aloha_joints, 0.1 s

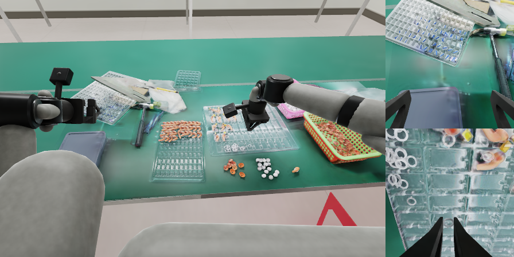R joints -48 34 -56 -87 -26 32 -76, 556 -151 45, 0 -1 -100, 99 11 0, 12. L joints 12 33 39 -138 28 79 -21, 500 397 162, 75 1 -66, 0 -100 -1, 89. Torso joints 559. Base. Camera 67 57 556, 68 0 -73, 2 -100 1
[0.202, 0.575, 0.681, -2.403, 0.492, 1.381, -0.366, 0.99, -0.831, 0.587, -0.974, -1.522, -0.448, 0.567, -1.330, 0.13, 0.559, 0.000, 0.000, 0.000]

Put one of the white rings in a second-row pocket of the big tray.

[0.202, 0.575, 0.681, -2.403, 0.492, 1.381, -0.366, 0.99, -0.822, 0.559, -0.967, -1.488, -0.462, 0.556, -1.330, 0.10, 0.559, 0.000, 0.000, 0.000]
